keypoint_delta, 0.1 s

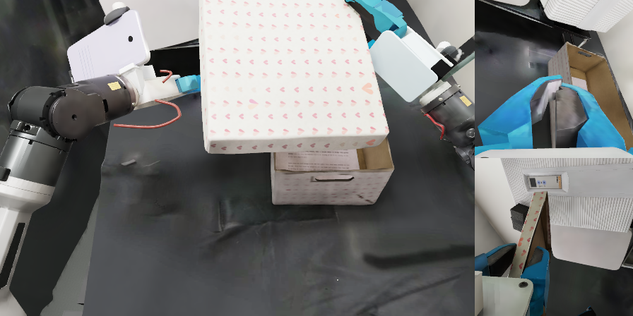R 164 302 482, -57 -27 77, -15 96 23, 31. L -104 423 457, 40 51 77, 86 -51 -11, 0. Camera 699, -6 83 55, 100 7 0

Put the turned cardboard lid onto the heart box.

R536533521500560520514501504 L498506501498504499498504498
